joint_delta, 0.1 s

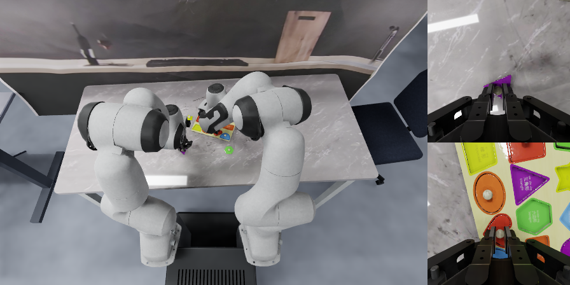R joints 1 25 17 -130 -16 153 -73, 501 -37 28, 0 0 -100, 86 -50 0, 12. L joints -21 10 8 -155 -6 165 -39, 393 147 25, -1 0 -100, -20 -98 1, 12. Camera -198 -43 1121, 49 2 -87, -1 -100 -2

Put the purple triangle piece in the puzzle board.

R503503497500496503501488 L500500500500500500500488
